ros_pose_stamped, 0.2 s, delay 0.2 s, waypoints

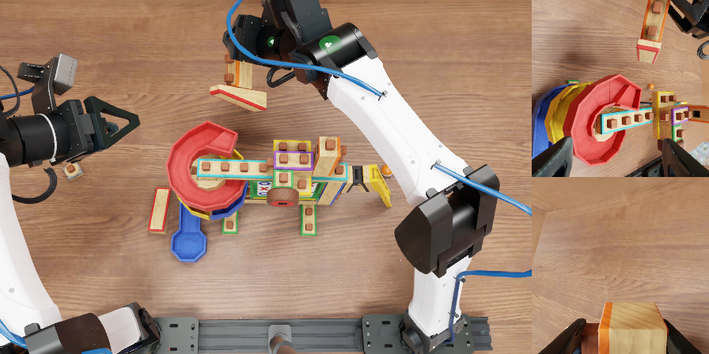R 474 71 265, 49 58 -66, 16 -80 -58, 43. L 292 234 325, 41 -66 -62, -6 -70 71, 54. Camera 26 42 910, 31 -2 -95, -1 -100 2
right_pose: {position: {x: 0.4738, y: 0.0710, z: 0.2654}, orientation: {x: -0.910, y: 0.004, z: -0.266, w: 0.317}}
right_gripper: {position: 0.0426}
left_pose: {position: {x: 0.2916, y: 0.2345, z: 0.3255}, orientation: {x: 0.899, y: 0.056, z: 0.207, w: 0.381}}
left_gripper: {position: 0.0538}

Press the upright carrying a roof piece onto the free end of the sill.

right_pose: {position: {x: 0.4559, y: 0.0948, z: 0.3434}, orientation: {x: -0.867, y: 0.077, z: -0.271, w: 0.411}}
right_gripper: {position: 0.0000}
left_pose: {position: {x: 0.2923, y: 0.2350, z: 0.3255}, orientation: {x: 0.900, y: 0.055, z: 0.208, w: 0.380}}
left_gripper: {position: 0.0532}
